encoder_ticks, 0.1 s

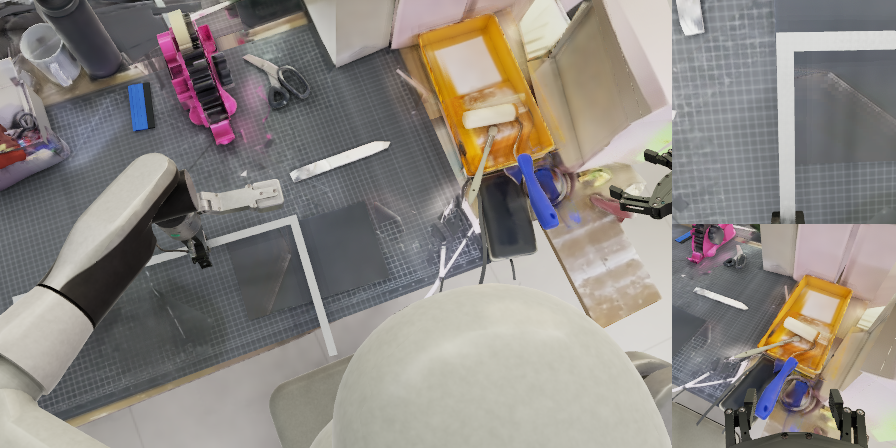R joints -70 31 82 -127 49 34 55, 259 -426 273, 75 33 -57, 41 -91 3, 69. L joints -89 41 109 -88 -18 41 -62, 431 207 59, 0 -1 -100, -100 4 0, 14. Camera 120 72 1071, 26 -9 -96, -33 -94 0
1253,2406,2986,602,2602,2431,2675,69,1036,2512,3292,1049,1844,2516,1337,14

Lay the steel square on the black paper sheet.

1253,2406,2986,602,2602,2431,2675,69,1036,2511,3297,1049,1847,2516,1337,0
